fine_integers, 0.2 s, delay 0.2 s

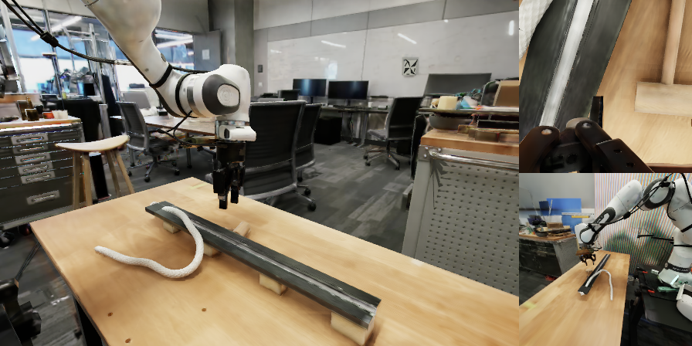R 659 56 106, -16 -7 -98, 92 34 -17, 59. Camera 200 -453 410, 72 63 -31, 66 -75 0
65853,5624,10569,-17313,-24970,2222,5861

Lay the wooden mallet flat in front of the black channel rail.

68632,7313,10130,-17883,-24889,1533,8360
